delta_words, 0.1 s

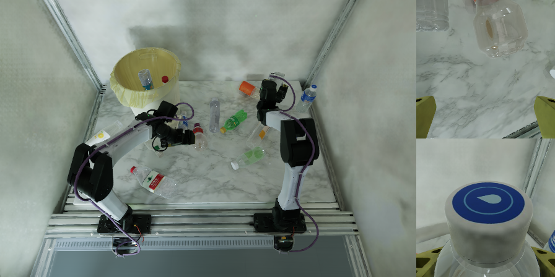R 319 769 745, 46 19 87, 89 -7 -46, 60. L -100 834 472, 42 89 17, 91 -41 -10, 81. Camera 963, 1 86 51, 100 -1 0

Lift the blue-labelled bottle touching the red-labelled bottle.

R right 40 down 31 away 5 tipnear 3 cw 10 tipleft 3 close 41 L left 17 up 3 away 19 tipaway 6 ccw 1 tipleft 2 open 1
